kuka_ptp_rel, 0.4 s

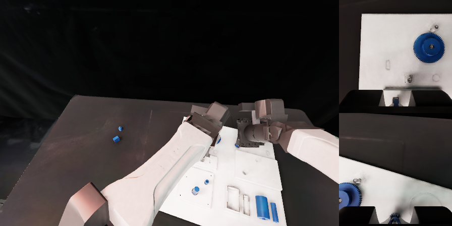R joints 3 117 85 -26 0 0, 469 -227 31, 53 2 -85, 5 -100 0, 12. L joints -36 132 114 -49 -9 -20, 413 -40 44, 40 -11 -91, -24 -97 0, 6. Camera 192 55 550, 63 0 -78, 4 -100 2

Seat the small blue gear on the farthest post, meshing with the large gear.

R: PTP_REL {A1 0.19, A2 0.04, A3 -0.08, A4 0.35, A5 0.40, A6 0.04}
R: GRIP(0.0)
L: PTP_REL {A1 0.05, A2 0.57, A3 0.03, A4 -0.09, A5 0.04, A6 0.44}
L: GRIP(0.0)
